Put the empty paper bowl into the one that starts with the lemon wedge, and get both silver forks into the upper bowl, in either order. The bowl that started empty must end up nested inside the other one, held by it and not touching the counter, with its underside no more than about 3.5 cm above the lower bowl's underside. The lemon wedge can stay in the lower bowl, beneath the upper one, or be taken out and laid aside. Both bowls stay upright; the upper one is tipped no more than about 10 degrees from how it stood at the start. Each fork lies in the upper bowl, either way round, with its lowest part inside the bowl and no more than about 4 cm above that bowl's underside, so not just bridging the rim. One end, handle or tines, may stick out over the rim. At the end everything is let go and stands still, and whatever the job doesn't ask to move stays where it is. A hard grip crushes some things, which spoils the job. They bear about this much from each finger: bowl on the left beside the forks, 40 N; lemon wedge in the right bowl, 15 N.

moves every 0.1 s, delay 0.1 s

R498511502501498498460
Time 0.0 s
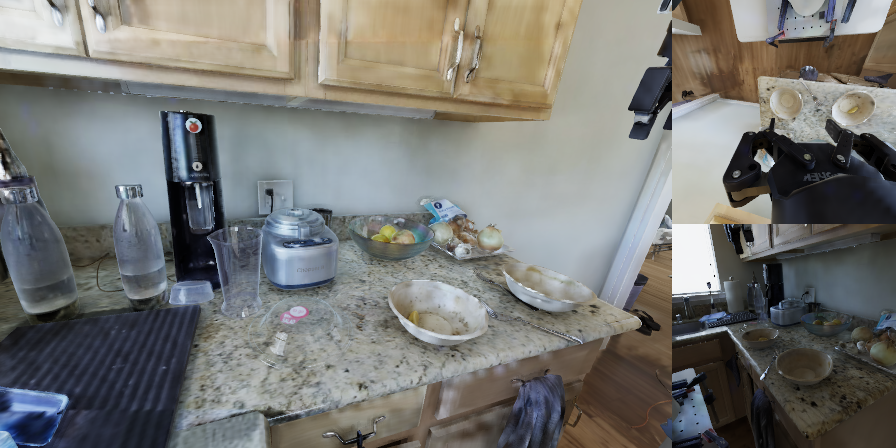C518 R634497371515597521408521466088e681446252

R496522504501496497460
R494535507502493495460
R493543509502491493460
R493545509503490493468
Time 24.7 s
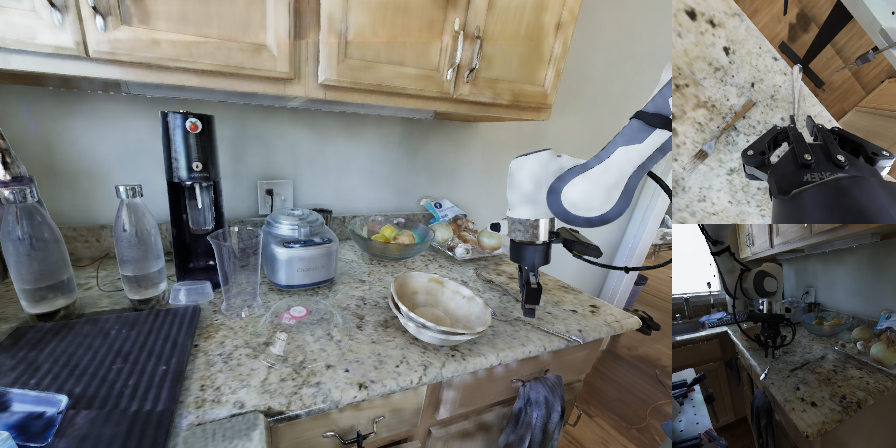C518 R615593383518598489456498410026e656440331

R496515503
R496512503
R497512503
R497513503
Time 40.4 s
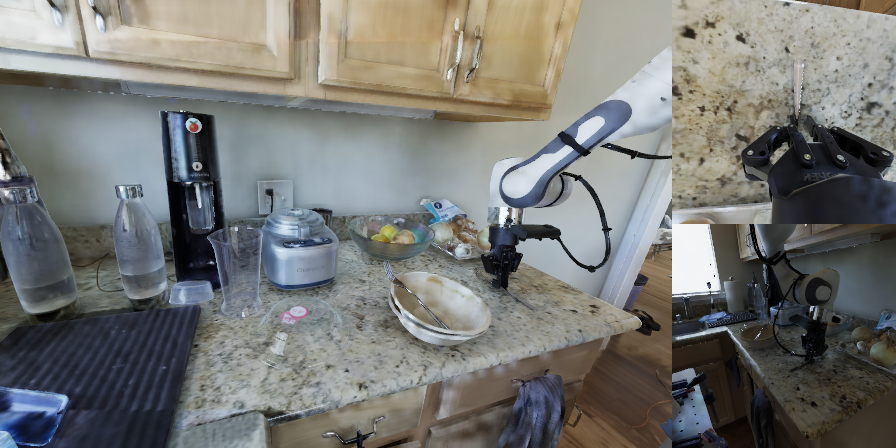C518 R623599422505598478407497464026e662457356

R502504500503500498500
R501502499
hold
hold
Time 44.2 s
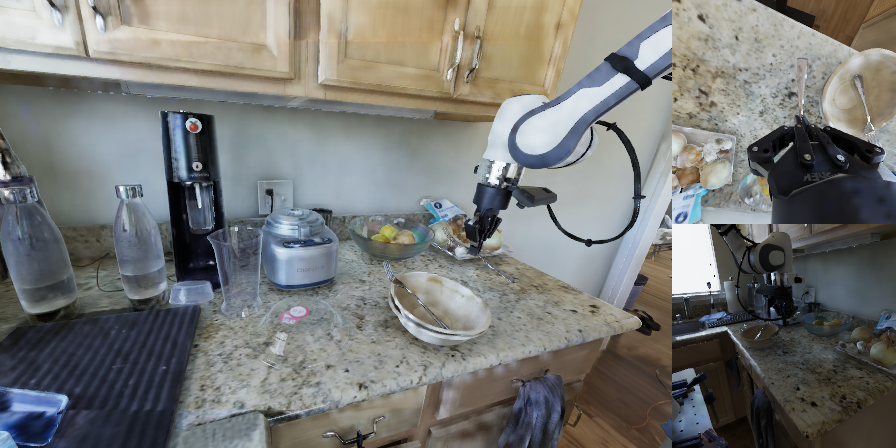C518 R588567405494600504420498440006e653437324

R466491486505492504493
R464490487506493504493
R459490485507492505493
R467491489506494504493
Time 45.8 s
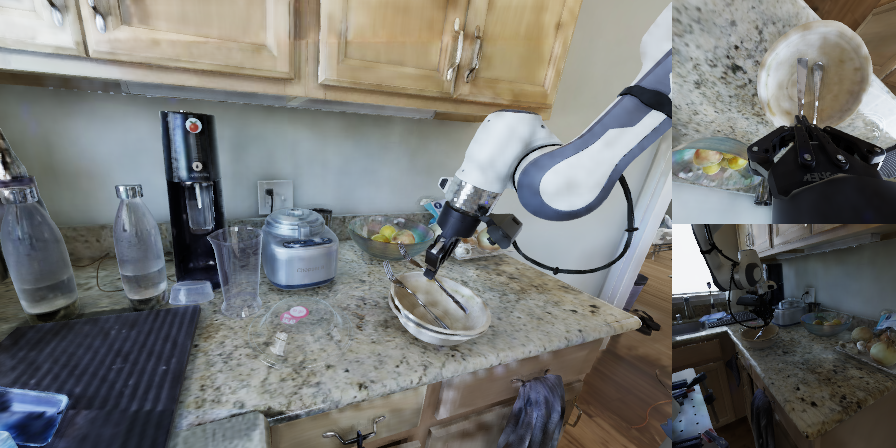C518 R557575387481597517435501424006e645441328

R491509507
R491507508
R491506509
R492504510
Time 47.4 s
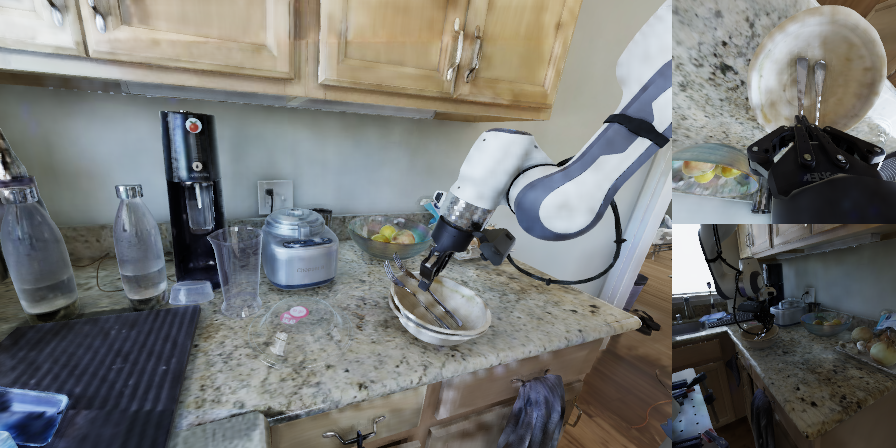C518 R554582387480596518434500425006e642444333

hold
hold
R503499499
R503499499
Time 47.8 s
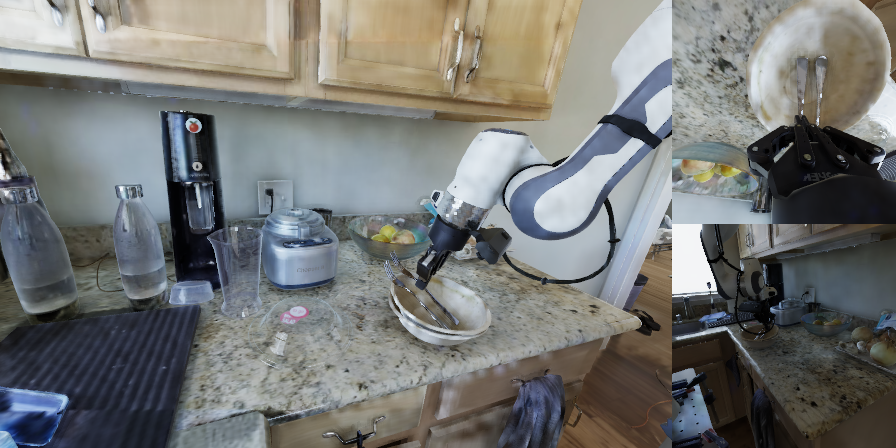C518 R553582388480596518434500425006e641445334

R502499499
R502499499
R501498500
R501498500
R501498500
R501498500
R501498500500500500514
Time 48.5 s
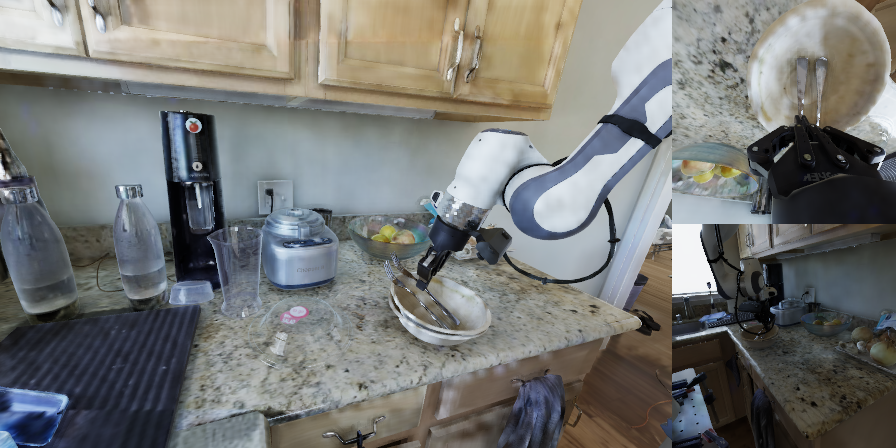C518 R554582388480596517434500425006e641445334

R501498499500500500512
R502498499500500500512
R502499499
R502489498
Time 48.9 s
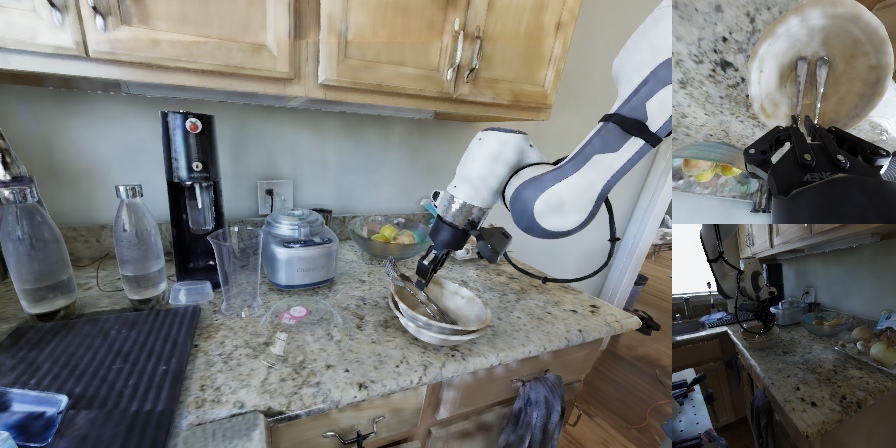C518 R554581388480596518434501425019e642444333

R502479497
R503460497
R506445498
R509435498
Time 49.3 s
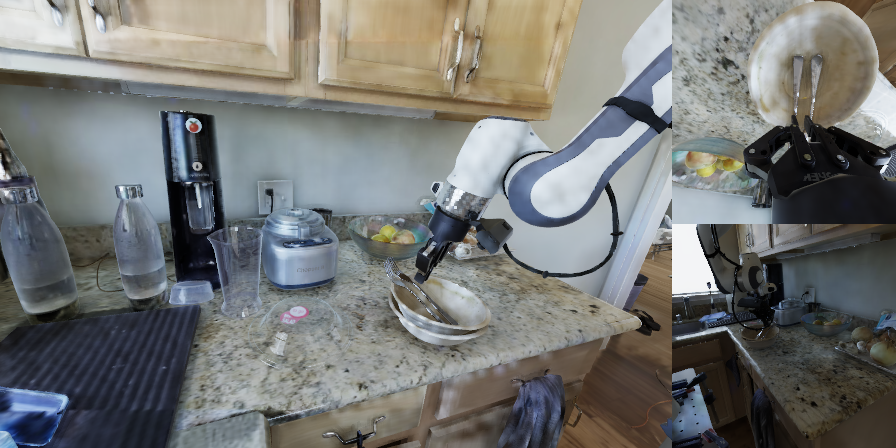C518 R552575387480597517434499425018e643442329

R511430497
R512451497
R511472498
R509492499
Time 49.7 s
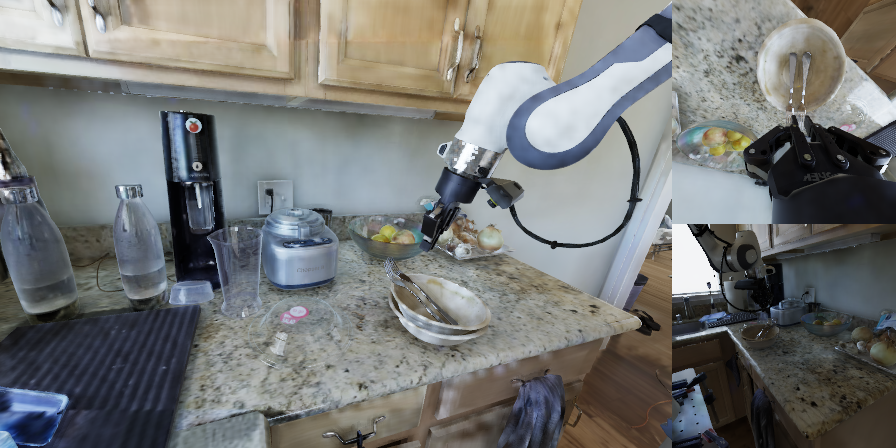C518 R553556387480596517434500425018e648436316

R508503501
R507506502
R504504503
R499501502
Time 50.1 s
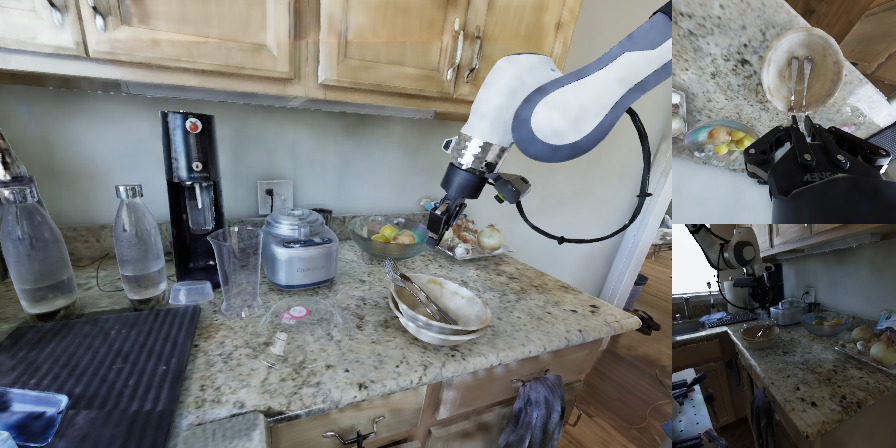C518 R555555386482597517434501425018e648435313

R496499501
R495499500
R496499501
R497500501
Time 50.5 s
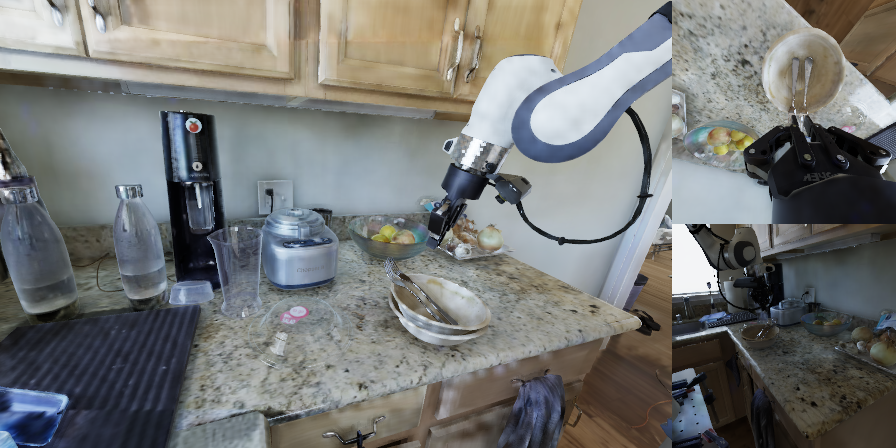C518 R555555386481597517434501425018e648435313

R498500501
hold
hold
hold
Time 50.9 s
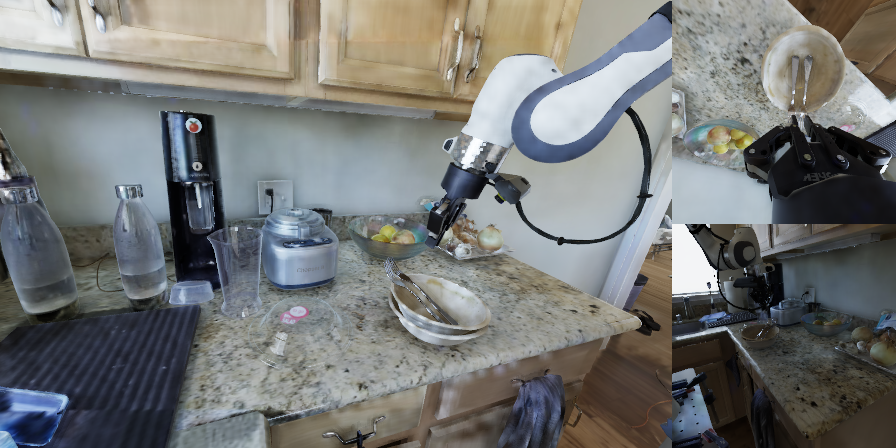C518 R555555387480596518434500424018e648435313

hold
hold
hold
hold
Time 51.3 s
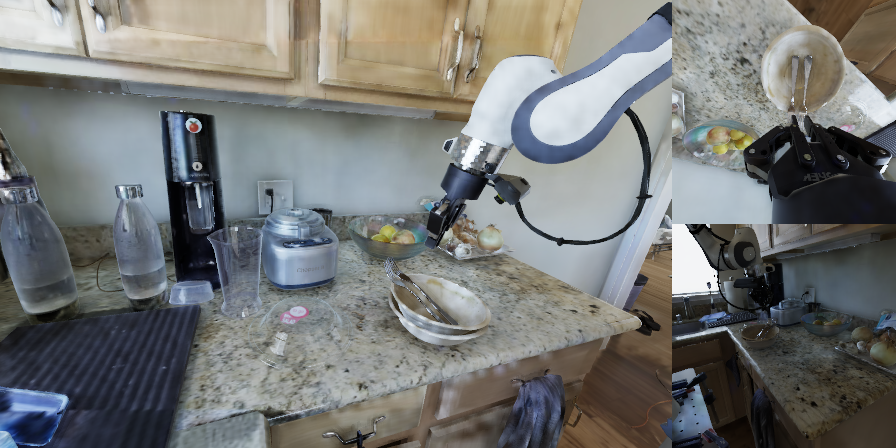C518 R555555387480596517434500424018e648435313

hold
hold
hold
hold
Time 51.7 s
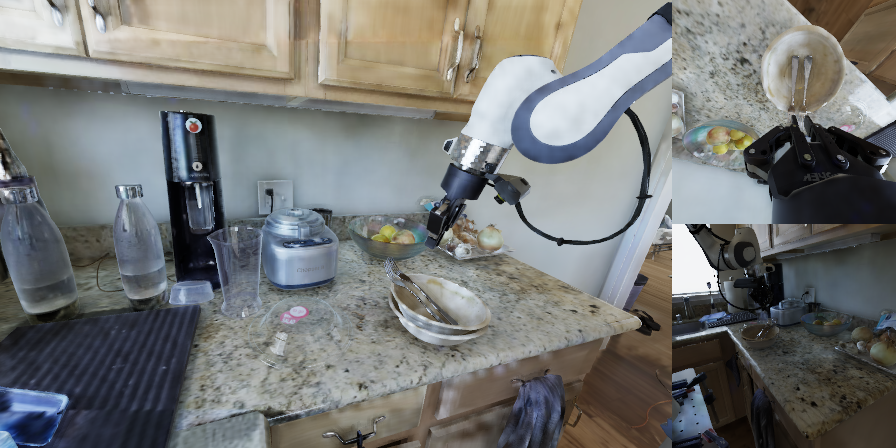C518 R555555387480596517434500424018e648435313

hold
hold
hold
hold
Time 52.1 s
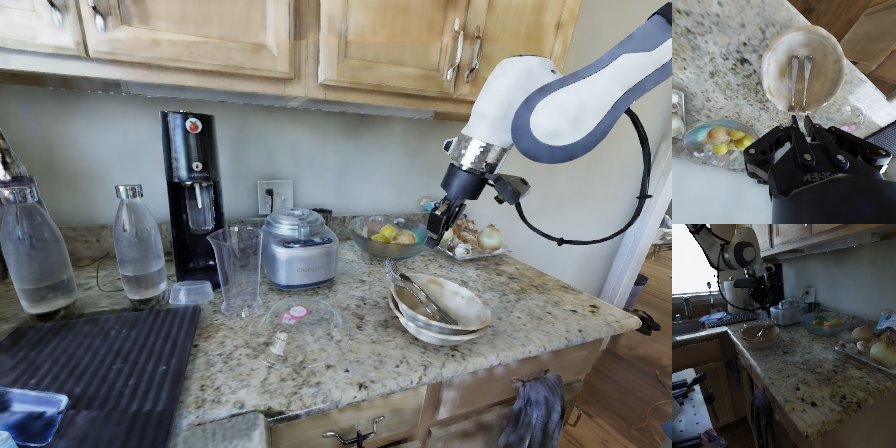C518 R555555387480596517434500424018e648435313

done
